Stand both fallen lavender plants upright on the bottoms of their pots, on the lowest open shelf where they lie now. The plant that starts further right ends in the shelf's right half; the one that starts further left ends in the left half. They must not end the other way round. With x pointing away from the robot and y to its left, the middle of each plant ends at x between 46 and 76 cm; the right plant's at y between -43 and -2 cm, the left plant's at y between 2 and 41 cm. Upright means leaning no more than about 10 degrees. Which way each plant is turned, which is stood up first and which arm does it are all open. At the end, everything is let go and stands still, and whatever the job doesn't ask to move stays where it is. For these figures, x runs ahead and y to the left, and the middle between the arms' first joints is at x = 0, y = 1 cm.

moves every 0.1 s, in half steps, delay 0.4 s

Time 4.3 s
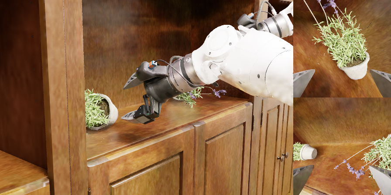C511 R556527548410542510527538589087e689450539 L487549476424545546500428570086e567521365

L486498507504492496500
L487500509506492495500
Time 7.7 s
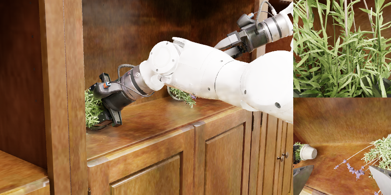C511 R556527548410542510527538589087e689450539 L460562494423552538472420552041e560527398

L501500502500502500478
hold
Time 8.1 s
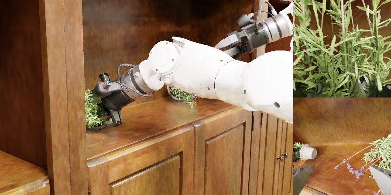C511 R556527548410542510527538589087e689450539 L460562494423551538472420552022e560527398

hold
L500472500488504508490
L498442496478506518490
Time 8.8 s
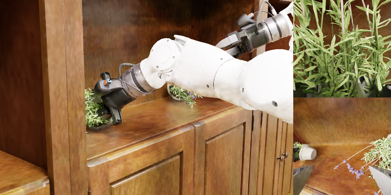C511 R556527548410542510527538589087e689450539 L460559493422552536475422558022e558526398

L496472496472510525490
L495476494472510525490
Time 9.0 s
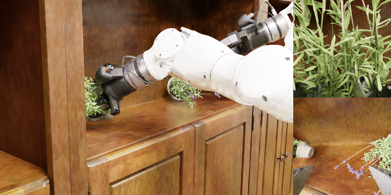C511 R556527548410542510527538589087e689450539 L460553493419548534484427566022e556525397

L495480494474510524490
L495482494474510524490
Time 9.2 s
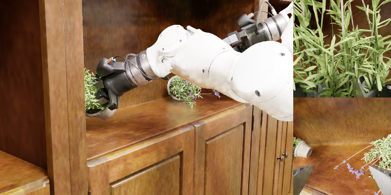C511 R556527548410542510527538589087e689450539 L459550493417545532490431572022e554524396

L495484494472508525490
L494486492472508525490
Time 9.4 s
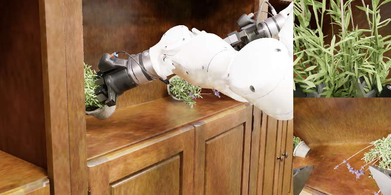C511 R556527548410542510527538589087e689450539 L459548492414540530501441581022e552522395

L494492492472510525490
L493496490472510525490
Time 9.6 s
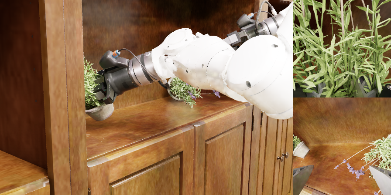C511 R556527548410542510527538589087e689450539 L459547491412536530509450586022e551521393

L496504496472510525490
L495510498472508525490
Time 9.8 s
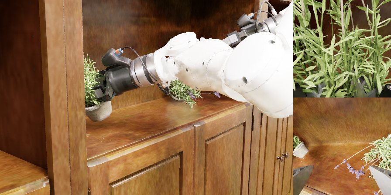C511 R556527548410542510527538589087e689450539 L458545490410531529516460590022e550521392

L495512498479506517490
L495510498487504511490
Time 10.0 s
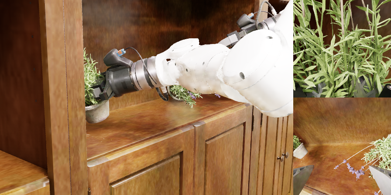C511 R556527548410542510527538589087e689450539 L458545489408526530522471593022e549520391

L495504498490504512490
L496506500490502512490
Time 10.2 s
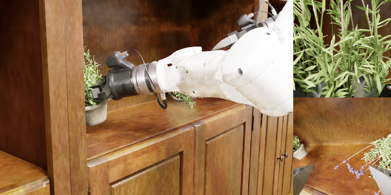C511 R556527548410542510527538589087e689450539 L458546489407521530527483595022e548519390

L496508500491502509490
L496504500495502507490
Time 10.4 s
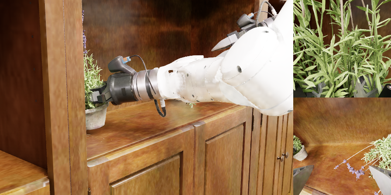C511 R556527548410542510527538589087e689450539 L458548488407519531530491595022e548519390

L496496500
L496492500
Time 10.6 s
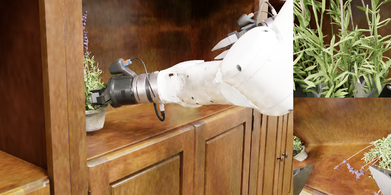C511 R556527548410542510527538589087e689450539 L458549488407516532531495595022e548519390

L496492502
L496492502
